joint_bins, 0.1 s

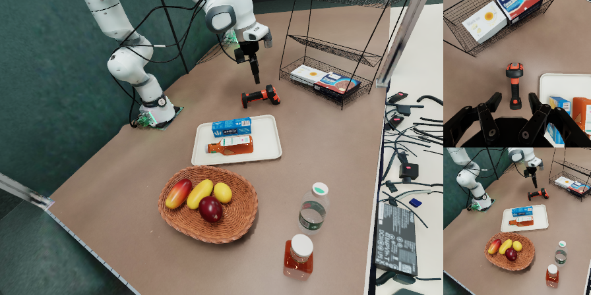R joints 13 2 13 -137 -3 147 2, 480 231 156, 12 5 -99, 46 -89 1, 68. Camera 824 -544 635, -46 51 -73, 86 46 -21

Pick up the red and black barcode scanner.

127 128 129 128 128 128 128 255
